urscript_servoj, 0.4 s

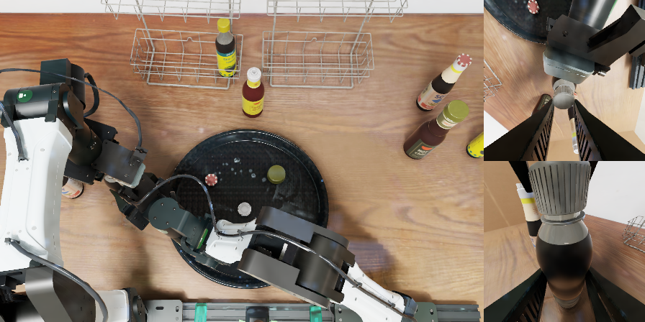R joints 68 132 67 53 14 3, 263 277 98, 59 78 -20, 80 -60 0, 51. L joints 7 89 80 -80 0 117, 267 290 193, 2 1 -100, -95 32 -1, 29. Camera 28 30 896, 34 1 -94, 0 -100 0
servoj([1.1830, 2.3068, 1.1725, 0.9274, 0.2399, 0.0529]) # right
rq_move(114) # right
servoj([0.1252, 1.5493, 1.3951, -1.4026, 0.0021, 2.0372]) # left
rq_move(175) # left

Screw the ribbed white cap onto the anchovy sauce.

servoj([1.1848, 2.3096, 1.1724, 0.9284, 0.2434, 0.0562]) # right
rq_move(229) # right
servoj([0.1239, 1.5504, 1.3907, -1.4020, 0.0104, 2.0368]) # left
rq_move(154) # left
